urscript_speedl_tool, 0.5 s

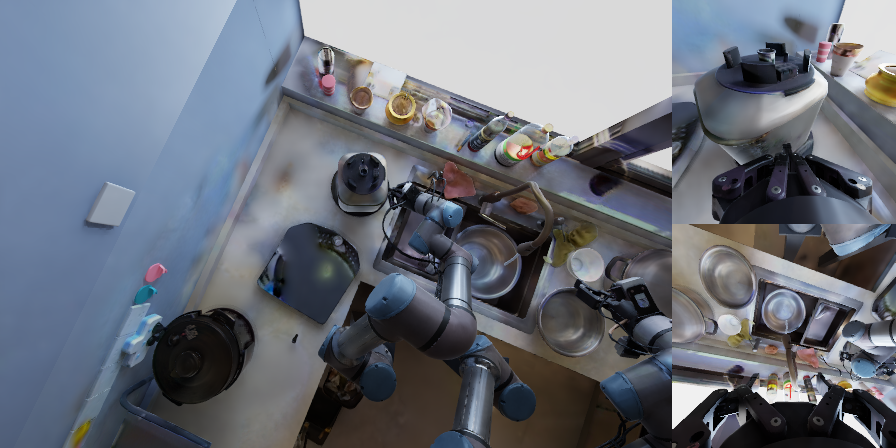R 661 844 -56, 4 88 48, -99 -2 13, 88. L 198 1231 280, -55 72 43, 62 0 78, 0. Camera 1358, -1 99 12, 100 1 0

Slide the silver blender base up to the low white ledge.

speedl(in_tool([0.000, 0.000, 0.000, 0.00, 0.00, 0.00]), a=5) # right
rq_move(0) # right
speedl(in_tool([-0.083, -0.006, 0.079, 0.29, 0.00, -0.30]), a=5) # left
rq_move(254) # left
